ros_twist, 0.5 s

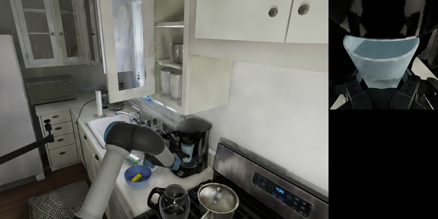R 448 -656 117, -26 -84 -47, -95 30 0, 70. Camera -487 102 882, 79 -49 -35, -53 -85 0

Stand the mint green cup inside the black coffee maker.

twist: {linear: {x: -0.001, y: -0.001, z: -0.009}, angular: {x: 0.00, y: 0.00, z: 0.00}}
gripper: {position: 0.030}
